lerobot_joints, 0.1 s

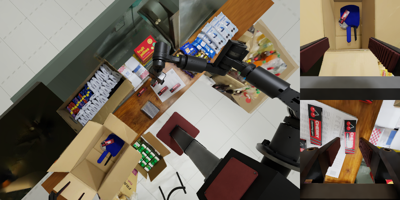R joints -30 66 67 -56 49 102 -63, 586 -221 42, -1 -1 -100, 100 8 -1, 42. L joints 19 40 -84 -60 -76 124 60, 529 508 291, 1 -35 -94, -100 -4 0, 83. Camera 502 -50 980, 3 -4 -100, -77 -63 0
{"right_j1.pos": -29.7, "right_j2.pos": 66.3, "right_j3.pos": 66.9, "right_j4.pos": -55.8, "right_j5.pos": 48.6, "right_j6.pos": 102.2, "right_j7.pos": -62.8, "right_grip.pos": 50, "left_j1.pos": 19.1, "left_j2.pos": 40.0, "left_j3.pos": -83.7, "left_j4.pos": -60.0, "left_j5.pos": -75.8, "left_j6.pos": 123.8, "left_j7.pos": 60.2, "left_grip.pos": 96}

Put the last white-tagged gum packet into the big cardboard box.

{"right_j1.pos": -30.0, "right_j2.pos": 66.3, "right_j3.pos": 67.0, "right_j4.pos": -55.9, "right_j5.pos": 48.8, "right_j6.pos": 101.7, "right_j7.pos": -63.0, "right_grip.pos": 52, "left_j1.pos": 19.1, "left_j2.pos": 40.0, "left_j3.pos": -83.7, "left_j4.pos": -60.0, "left_j5.pos": -75.8, "left_j6.pos": 123.8, "left_j7.pos": 60.2, "left_grip.pos": 100}
